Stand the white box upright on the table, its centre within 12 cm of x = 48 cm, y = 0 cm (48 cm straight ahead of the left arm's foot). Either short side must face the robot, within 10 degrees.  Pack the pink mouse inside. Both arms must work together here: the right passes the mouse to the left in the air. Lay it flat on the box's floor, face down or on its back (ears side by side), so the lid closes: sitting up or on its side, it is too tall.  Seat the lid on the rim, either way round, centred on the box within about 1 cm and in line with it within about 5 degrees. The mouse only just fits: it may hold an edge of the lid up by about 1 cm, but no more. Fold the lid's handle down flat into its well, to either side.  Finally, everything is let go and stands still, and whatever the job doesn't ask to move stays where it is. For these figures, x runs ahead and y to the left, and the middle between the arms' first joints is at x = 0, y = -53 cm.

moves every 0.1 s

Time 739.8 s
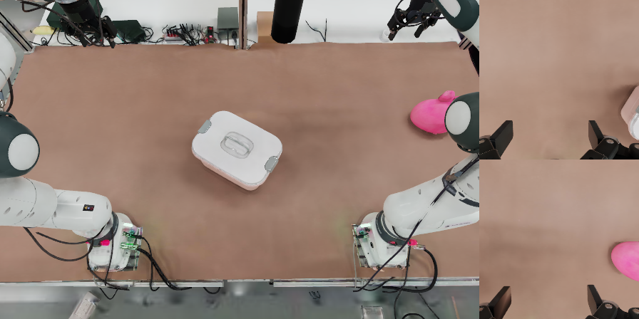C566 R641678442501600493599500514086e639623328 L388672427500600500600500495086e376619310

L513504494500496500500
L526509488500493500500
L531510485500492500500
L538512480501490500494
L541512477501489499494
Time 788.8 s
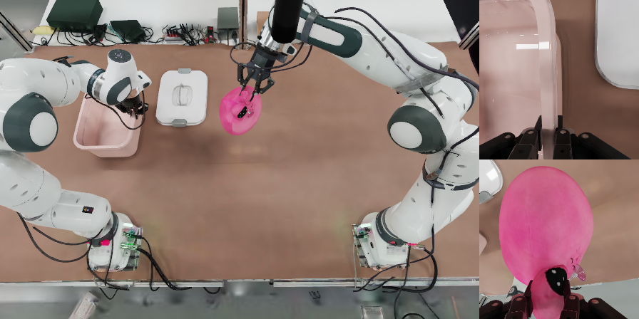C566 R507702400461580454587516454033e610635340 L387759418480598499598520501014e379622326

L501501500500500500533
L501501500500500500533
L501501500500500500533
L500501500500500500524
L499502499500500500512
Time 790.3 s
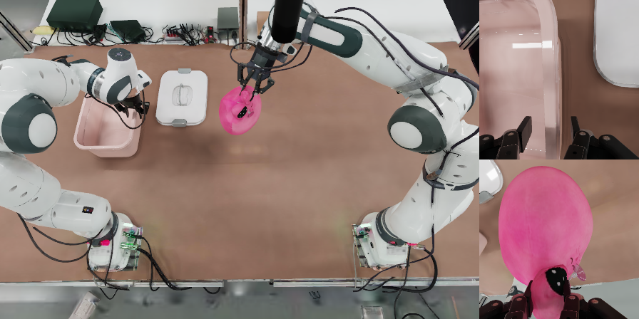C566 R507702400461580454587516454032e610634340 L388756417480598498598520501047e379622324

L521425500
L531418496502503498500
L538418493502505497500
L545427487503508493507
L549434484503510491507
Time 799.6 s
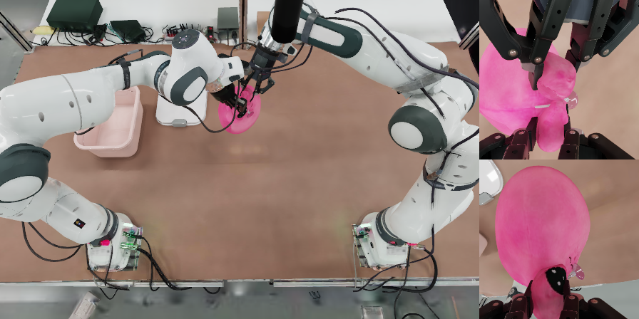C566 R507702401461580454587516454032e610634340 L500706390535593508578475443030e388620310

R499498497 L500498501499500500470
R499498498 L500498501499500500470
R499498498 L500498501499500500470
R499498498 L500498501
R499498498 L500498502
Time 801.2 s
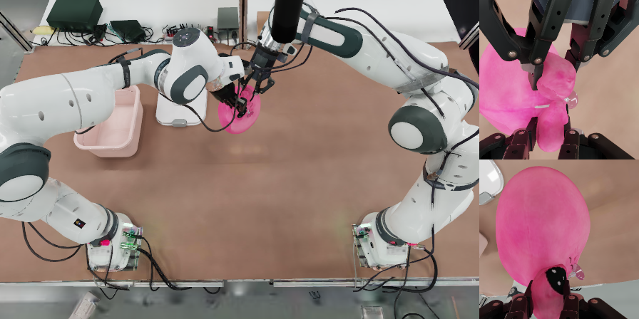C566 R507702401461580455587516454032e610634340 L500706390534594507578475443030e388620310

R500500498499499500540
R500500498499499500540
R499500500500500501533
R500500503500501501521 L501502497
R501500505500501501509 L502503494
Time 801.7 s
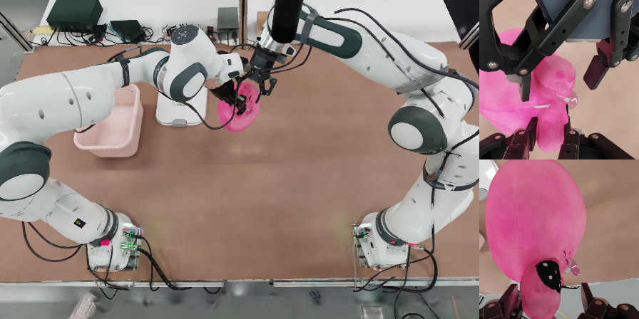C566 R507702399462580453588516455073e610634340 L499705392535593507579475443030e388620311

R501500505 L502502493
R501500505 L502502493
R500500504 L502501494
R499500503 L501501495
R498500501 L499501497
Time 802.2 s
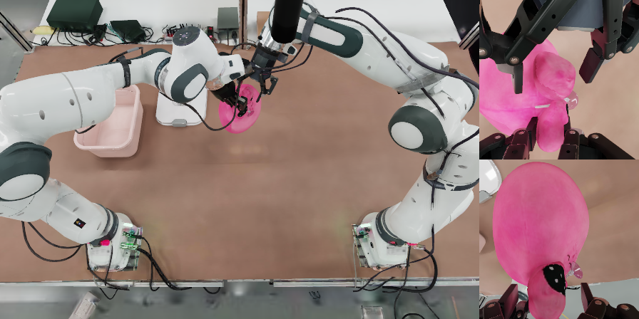C566 R508702400461580453588516454073e611634340 L500706390535593507578475443030e388620310

R498500501 L498501498
R498501500 L498501499
R504489507 L498501499
R511477514 L498500500
R514472517
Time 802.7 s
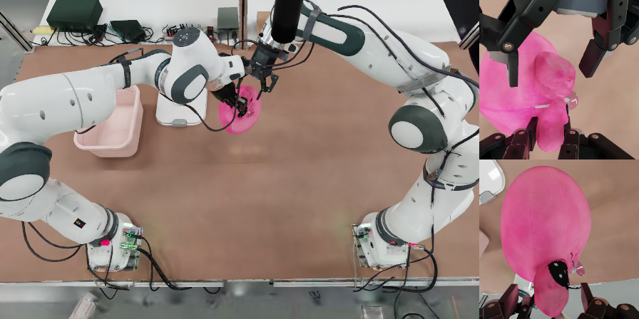C566 R508699402460579454587517454073e611634340 L500706390535593507578475443030e388620310

R524468517500500499500 L490499502499496502490
R530469516501500497500 L482499504498492503490
R535470515501500496500 L474500506496488505490
R529478510501500496500 L474499505497489505490
R536483505503500494500 L468498506496488507490
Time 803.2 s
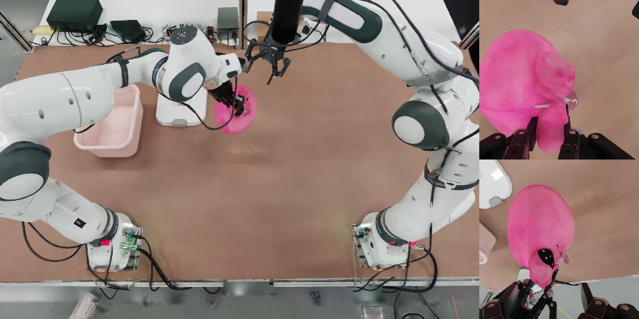C566 R517687408459579455586519453073e614634341 L497707391533594506582474449030e387620310

R542488502504500493500 L463497507496486509490
R551490500506500491500 L458498508495484510490
R546494498505499491500 L463498508497486509490
R550496496506499491500 L462498510498486510490
R553498494506500491500 L460499510497485511490
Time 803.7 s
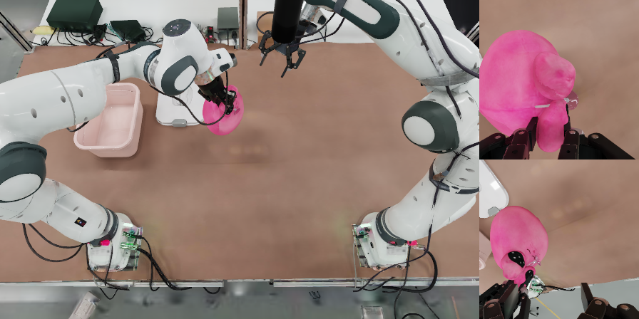C566 R529682411462583460587517453073e618630337 L488707393527596503590476464030e386619309

R559500494506500490500 L456499510497484512490
R551501493505500491500 L462498510498486511490
R553500492505500491500 L461497511498486511490
R554499492506500491500 L460497511497485511490
R559499492506500490500 L457497512496483512490
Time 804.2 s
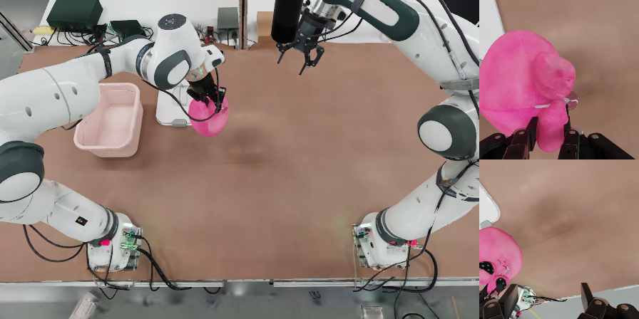C566 R544680411467588465587515453073e623626331 L477708395519598500596482479030e384619308

R550499492505500491500 L463496512498486510490
R552498492505500491500 L462496513498486511490
R554498492505500491500 L461496513497485511490
R559498493506500491500 L457496514496483513490
R549500493505500492500 L465495513498486511490
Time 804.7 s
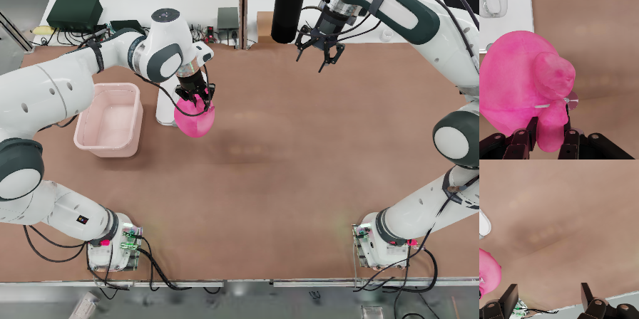C566 R559678412472592471588512453073e628622324 L466709397512599496599488496030e383619309

R548499492505500492500 L460495515497484512490
R546499492504500492500 L455496516496482513490
R539501493504500492500 L458497515496484513490
R530502493502500494500 L454498518495482514490
R522503493502500495500 L451499519495480515490
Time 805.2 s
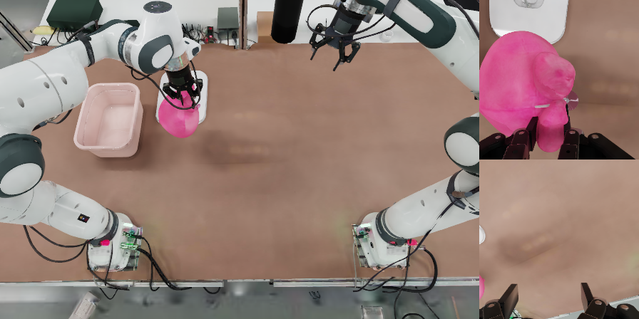C566 R568676411475593475588511453073e631621319 L454709400504600491599497514030e383619310

R517505493501499495500 L459499518496482513490
R515505494501499495500 L456501520495481514490
R514505495501499495500 L453502521494480515490
R514504495501500495500 L459501519495483514490
R512503495501500496500 L456502520494482514490
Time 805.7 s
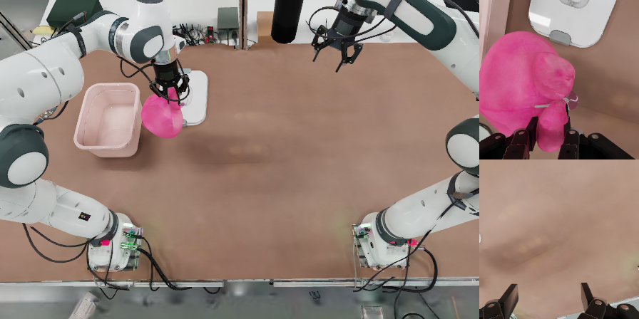C566 R571677411477594475588509453073e632620318 L441710403497599483594509534030e383620313

R508501495 L453502520493480515490
R504500496 L458501518494483514490
R501499498 L454501520494482515490
L451502521494480515490
R498500501 L456501518495483514490
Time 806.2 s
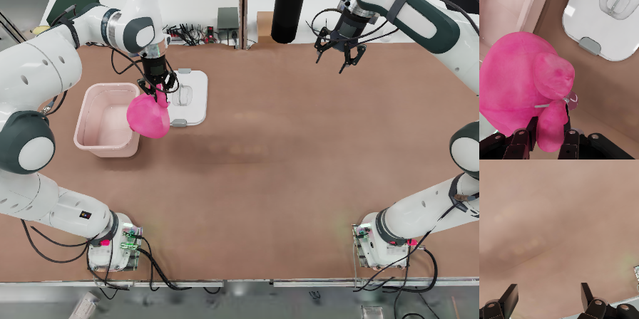C566 R573677409479595476588508454073e632620316 L428712406492596473584521551030e383621319

R498501502 L453502519494482515490
R498501502 L449503519493480516490
R498501502 L456502517494483515490
R498501502 L453503518493482516490
R499501502 L450504519493481516490
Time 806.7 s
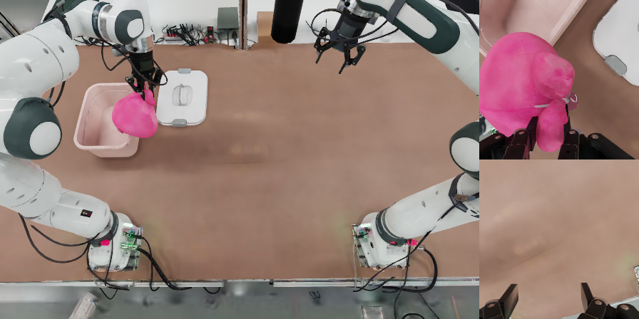C566 R573677409479595476588508454073e632620316 L415715410489593464570533564030e382623326

R499501502 L455502516494483515490
R499501503 L451503518493482516490
R499501503 L448503517492480517490
R499501502 L454502515493483516490
R499501502 L452504517493482516490
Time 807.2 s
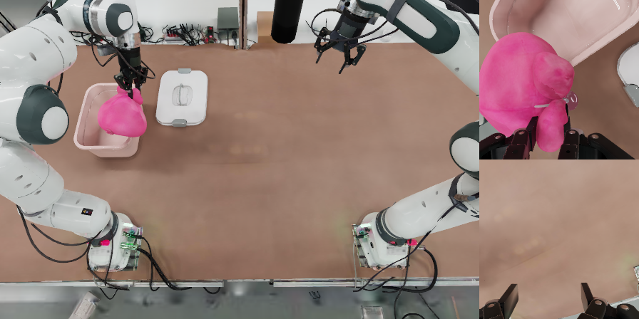C566 R573677409479595476588508454073e632620316 L402717414489588454551545573030e382626334

R499500502 L449505517492481516490
R499500502 L454503515493484515490
R499500502 L450504516492483516490
R499499502 L449504516491482517490
R499498502 L454503514492484516490
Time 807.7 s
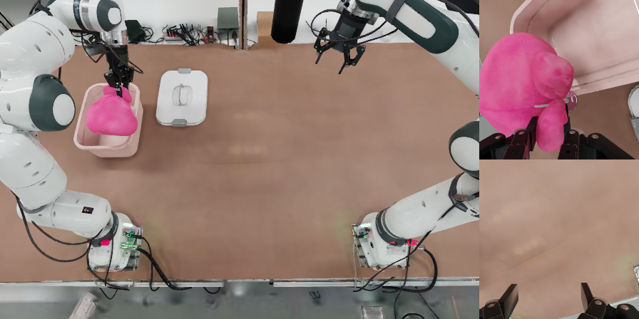C566 R573678409479595476588507453073e632620316 L389720417491583445531555578030e380630343

R499498502 L456503514492484515490
R499498502 L459503513493486515490
R499498502 L462501511493487514490
L465500509493488513490
L470499508494491512490
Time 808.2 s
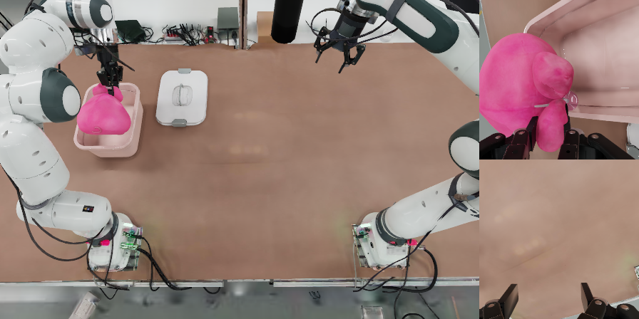C566 R572677410479595476588508453073e632620316 L379723421494579439516561577030e379635350

L473498507495492511490
L476498506495493510490
L477497504495493510490
L477497504495493510490
L477497504495493510490
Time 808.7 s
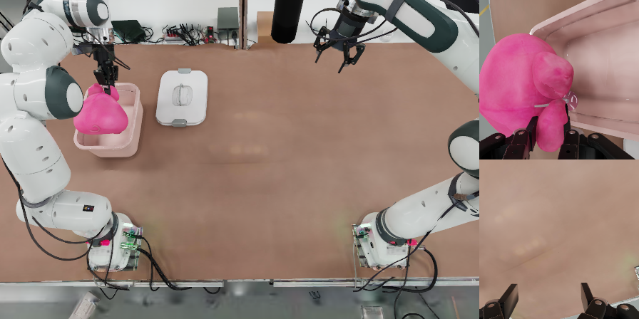C566 R572677410479595476588508453073e632620317 L375724422495577436509564577030e378637353

L477498504495493510490
L480497503496495509490
L483497502496496508490
L485496501496497507490
L486495500497497507490
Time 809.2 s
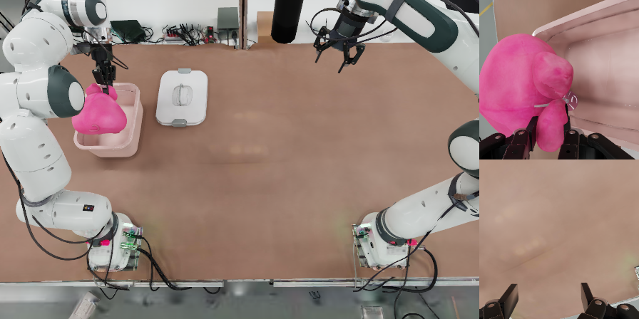C566 R572677410479595476588508453073e632620317 L373724423495576435506565576030e377639355

L486495500497497507490
L487495500497497507490
L487496500497498507490
L490498501498499505490
L494500502499500503490
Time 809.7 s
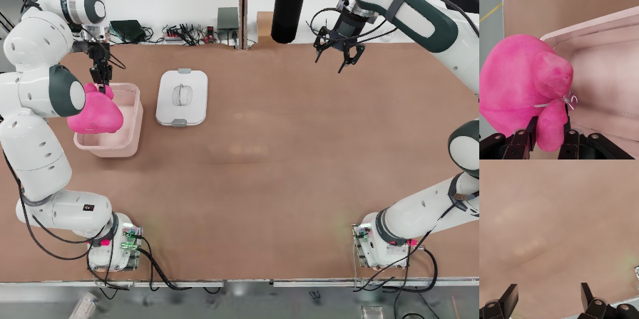C566 R572677410479595476588508453073e632620317 L370723423493574433500567574030e377640357

L498501501
hold
hold
L501499499
L501499499
L501499499
L501499499
L501499499
L501499499
L501499499
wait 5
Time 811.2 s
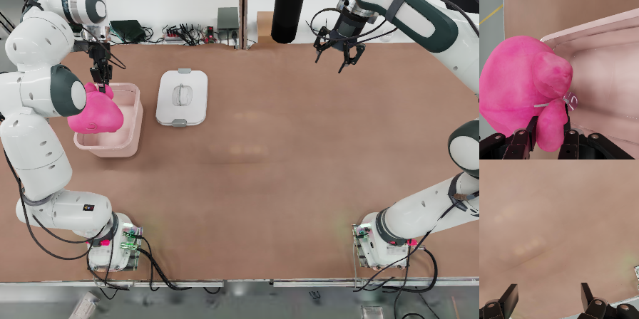C566 R572677410479595476588508453073e632620317 L370723423492574433499567574030e377641357

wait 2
L500501498
L500501498
L500516498500502501490
L501531499499504501490
L502537500500505501490
L503546501500506501490
L502551503500506500490
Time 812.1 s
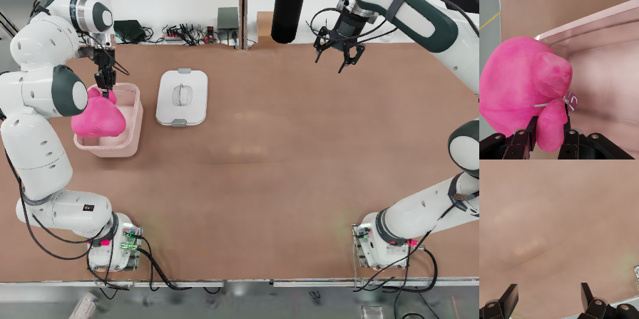C566 R572677410479595476588508453073e632620317 L370732423489574433501567574030e378642358

L501554503500506500490
L500544503499505500490
L499544503500504500490
L499545504500503499490
L499550505
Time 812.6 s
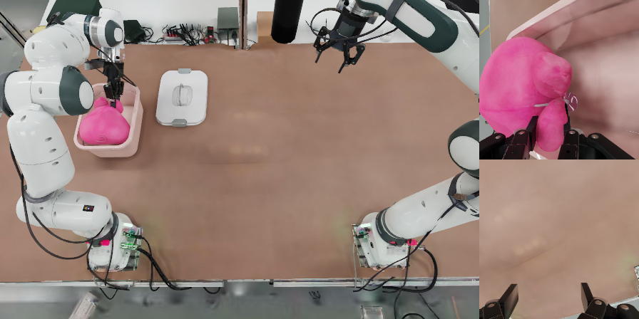C566 R572677410479595476588508453073e632620317 L371748422486573433503568573030e379646362

L498540504
L499541503
L499541504
L499532504
L499522503
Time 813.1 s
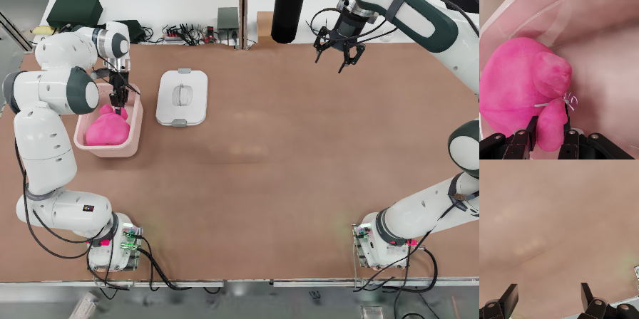C566 R572677410479595476588508453073e632620317 L371760422485573433504568573030e380650365

L500513503501501499520
L500507504501501499520
L500505504501501499520
L500504504501501499514
L500504504
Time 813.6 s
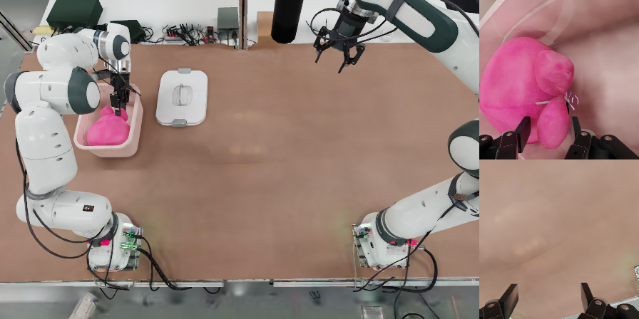C566 R572677410479595476588508453073e632620317 L371762423485573433504568573050e380651366

L500504503
L500504502
L500503501
L500503500
L499502500
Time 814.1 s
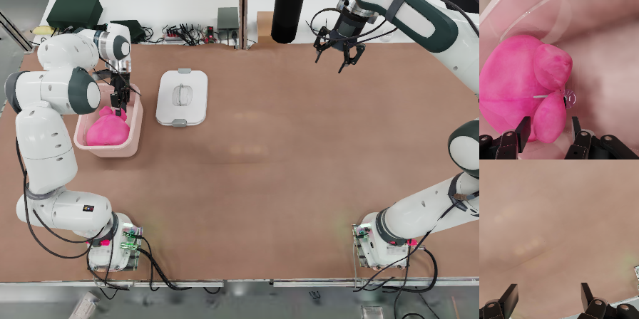C566 R572677410479595476588508453073e632620317 L371763423485573434505568574050e380651366

hold
hold
L499500503506499500500
L498501505511499500500
L497501505518499500500
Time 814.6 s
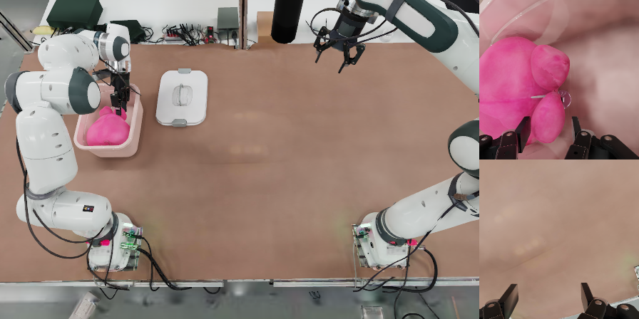C566 R572677410479595476588508453073e632620317 L370765426484577438506563577050e380650365

L496497501521499500500
L496495500525499500500
L495493499526498501500
L494496499526497502500
L494499498526497502500
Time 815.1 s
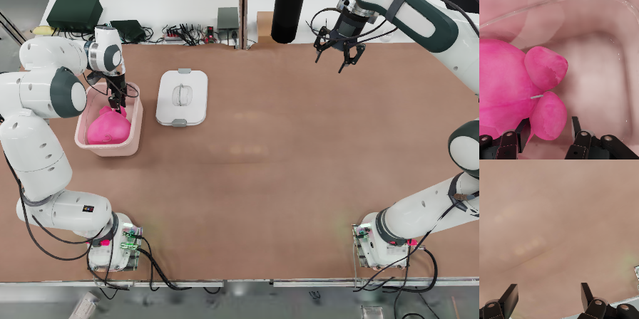C566 R572677410479595476588508453073e632620317 L367767432486592465507536593050e378639355

L494503498525497502500
L495505498525497502500
L495506497524497502500
L496506497524497502500
L498502492516497502500
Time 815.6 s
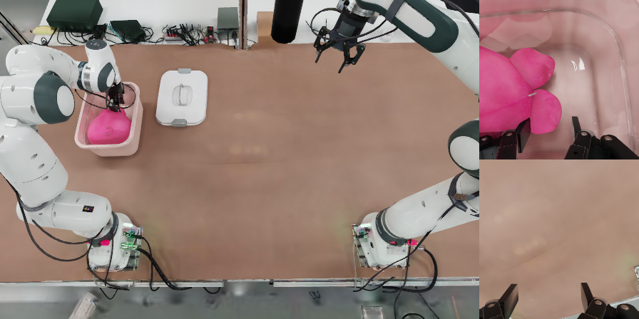C566 R572677410479595476588508453073e632620317 L365770437485599497507505600050e377632346

L501499488509497501500
L502478486502502501500
L502460487500508500500
L502439488499514500500
L501423487498519499500
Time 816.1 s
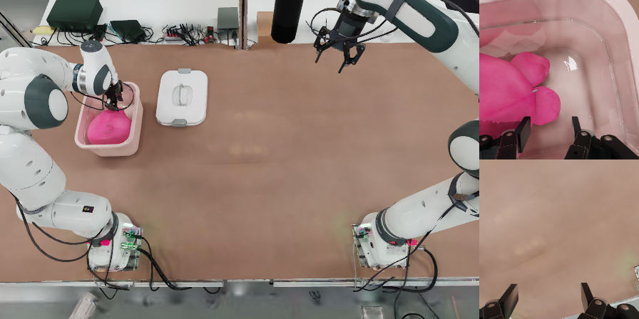C566 R572677410479595476588508453073e632620317 L365763437485599502517500599050e376628339

L502419483498522498500
L504421479498523498500
L506432476497524497500
L507444473497524496500
L509453470497524495500
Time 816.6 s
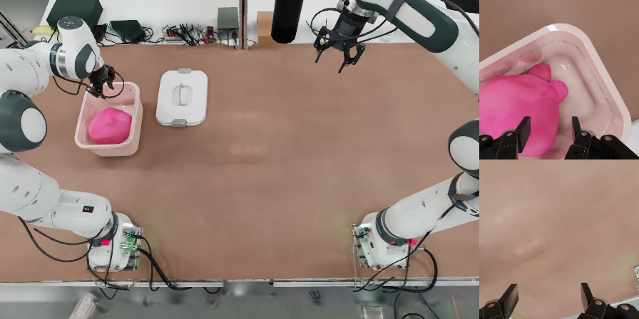C566 R572677410479595476588508453073e632620317 L364737433487599504547503588050e373621321

L511458467496524494500
L511459465496524494500
L511458464497524494500
L511457464497524494500
L512457464497524494500
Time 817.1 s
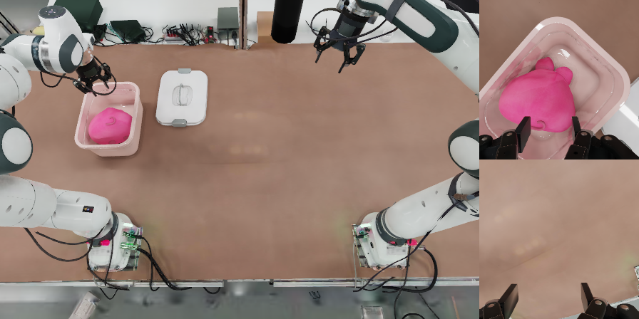C566 R572677410479595476588508453073e632620317 L366723424492600502573504568050e372619308

L512456464497524494500
L513457465498524493500
L513457465498525493500
L513456466497525493500
L512468474498517495500
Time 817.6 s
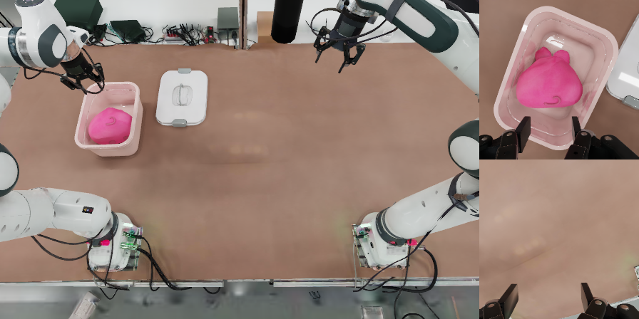C566 R572677410479595476588508453073e632620317 L367709414497600500591503541050e370619296

L511478483499509496500
L509488491500503497500
L508494494499501497500
L508496495499500497500
L508496495499499497500
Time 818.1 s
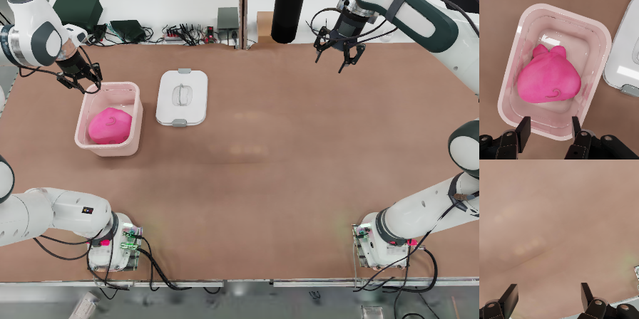C566 R572677410479595476588508453073e632620317 L368706411499600500594501535050e369619293

L506495496
L504495497
L502495498
L501496499
L501497500
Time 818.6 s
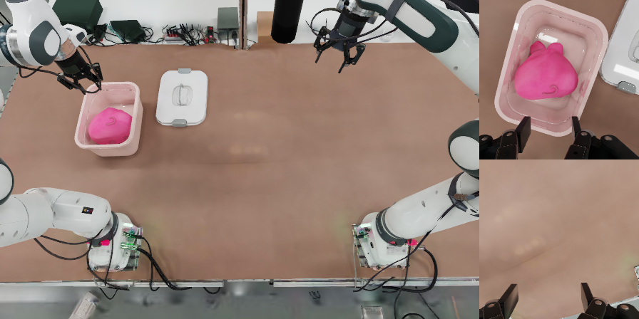C566 R572677410479595476588508453073e632620317 L369705410501600500593500536050e369619292

hold
hold
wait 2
L510508509500502501500
L520515517500503500500
L525519522500504500500
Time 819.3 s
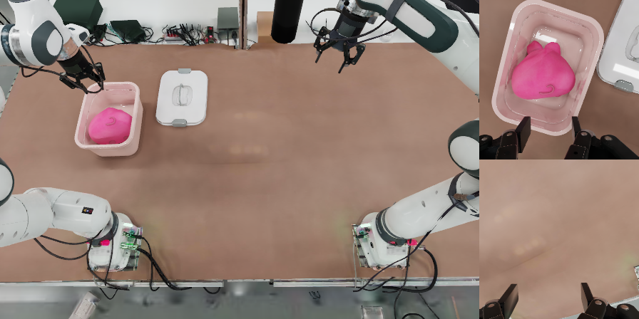C566 R572677410479595476588508453073e632620317 L373705411501600500594499534050e369619293

L529525530500505501500
L530527534500505501500
L531528538500505501500
L524523532500503501500
L524523533500503501500
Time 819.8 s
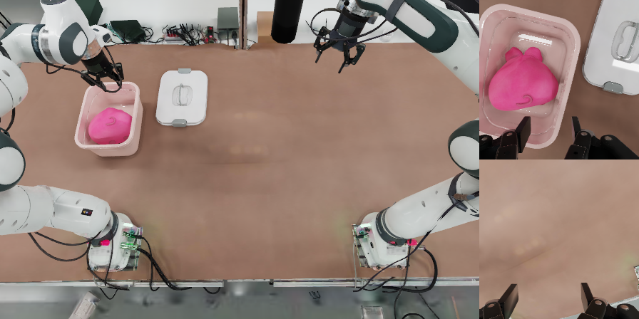C566 R572677410479595476588508453073e632620317 L384713419500600499596500527050e372618303

L525523533500504500500
L529525535500504500500
L524522530500503500500
L525523532500504500500
L526524533501504500500
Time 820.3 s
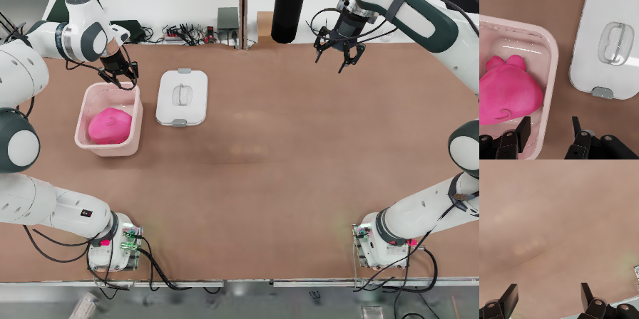C566 R572677410479595476588508453073e632620317 L394719427501600499598500522050e375620314

L529526536501505500500
L524523531501504500500
L525524531500505500500
L526525533500505500500
L529527536501506500500
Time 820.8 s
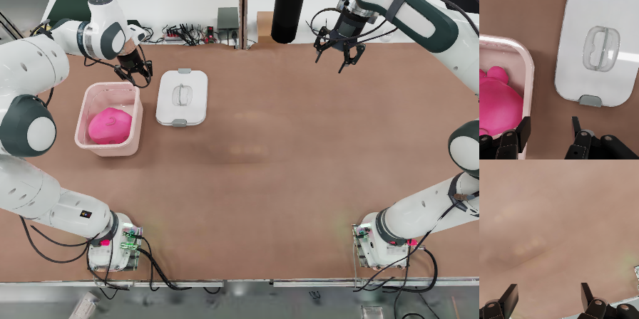C566 R572677410479595476588508453073e632620317 L404726436500600499599500517050e380622325

L524524531501505500500
L525526532501505500500
L526526533501505500500
L529527536501506500500
L524524531501505500500
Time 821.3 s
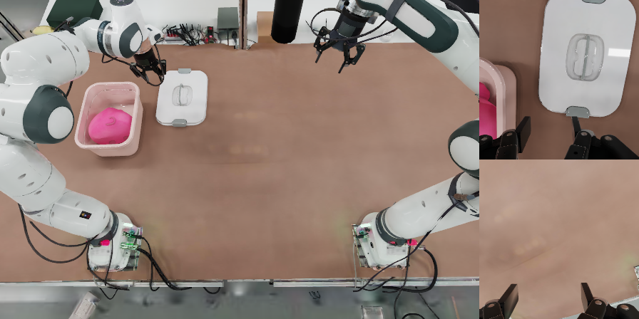C566 R572677410479595476588508453073e632620317 L415733444500600499599500511050e384627335

L525525532500506500500
L524525531500506500500
L522524531501506500500
L520523528501505500500
L515520524501504500500
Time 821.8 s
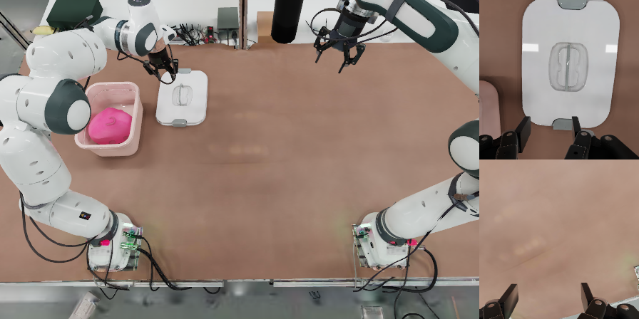C566 R572677410479595476588508453073e632620317 L424739452500600499600500506050e389632345

L511517521501504500500
L509515519501503500500
L507513517501503500500
L506513516
L505512514
